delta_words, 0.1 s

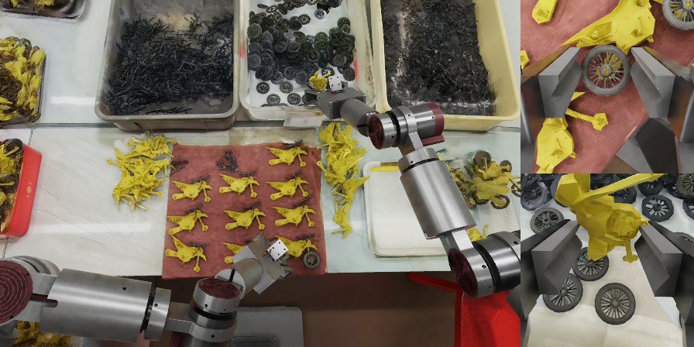R 160 755 489, -15 69 70, 98 -1 22, 39. L 44 787 60, 29 93 24, 63 0 -78, 37. Camera 820, 0 95 31, 100 0 0

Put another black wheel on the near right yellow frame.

R down 2 tipaway 0 close 11 L down 2 tipaway 0 close 5
